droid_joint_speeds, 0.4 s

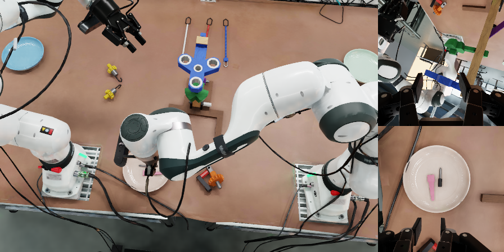R joints 67 32 32 -92 -23 115 18, -19 149 195, 6 -3 -100, 100 -4 6, 33. L joints -8 -17 -3 -132 -55 83 -82, 291 221 427, -51 -71 -48, 86 -35 -38, 56. Camera -283 21 1153, 39 2 -92, 8 -100 1

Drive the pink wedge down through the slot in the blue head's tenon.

[0.07, 0.34, -0.02, 0.31, -0.05, 0.02, -0.12, 0.64, 0.00, 0.00, 0.00, 0.00, 0.00, 0.00, 0.00, 0.36]
